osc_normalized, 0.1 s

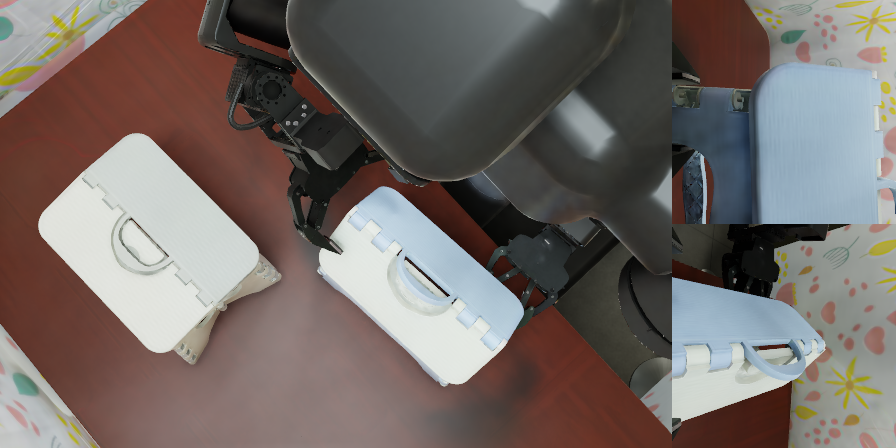R 108 2 215, -8 85 -51, 100 9 0, 107. L 69 173 101, 98 9 -16, 9 -99 -6, 42. Camera 260 99 1173, -12 -13 -98, -75 66 0

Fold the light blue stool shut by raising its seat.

[-0.006, -0.005, -0.002, -0.001, 0.003, 0.003, -0.40, 0.000, 0.000, 0.000, 0.000, 0.000, 0.000, 1.00]
